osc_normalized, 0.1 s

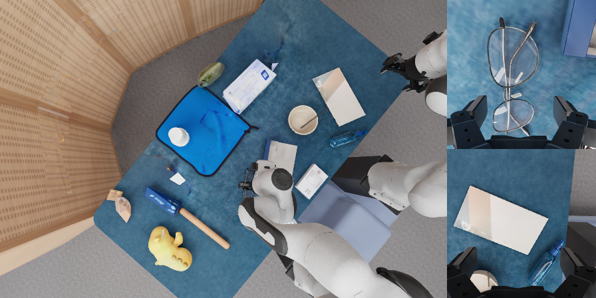R 317 -429 287, 0 0 -100, -100 -2 0, 85. L 410 157 35, 3 24 -97, -81 -56 -17, 66. Camera 569 161 1167, 3 -4 -100, -76 -65 0

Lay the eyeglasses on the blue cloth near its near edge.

[0.000, 0.000, 0.000, 0.000, 0.000, 0.000, -1.00, 0.000, 0.000, 0.000, 0.000, 0.000, 0.000, -0.57]
